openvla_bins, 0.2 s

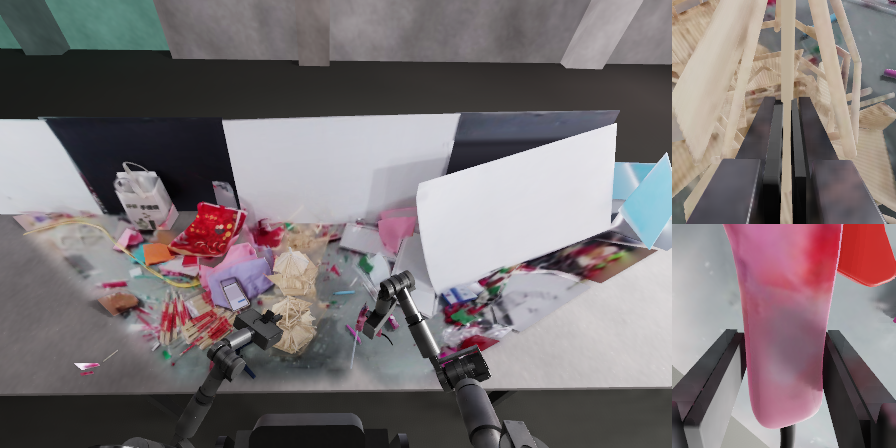R 156 408 1273, -2 67 74, 62 -57 53, 27. L -214 349 1233, 45 -8 89, 82 43 -38, 3. Camera 1373, 2 -67 -74

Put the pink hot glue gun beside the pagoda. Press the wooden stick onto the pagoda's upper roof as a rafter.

147 145 156 128 128 128 0 128 128 130 128 128 128 0
